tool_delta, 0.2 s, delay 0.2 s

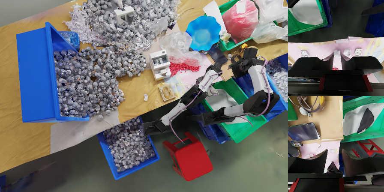R 637 1002 341, 30 94 18, 38 5 -92, 54. L 432 1099 279, 8 97 -25, -92 -3 -39, 25. Camera 1117, 0 99 16, 100 0 0

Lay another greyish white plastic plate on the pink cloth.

R500500500500500500501 L501499499500501500511
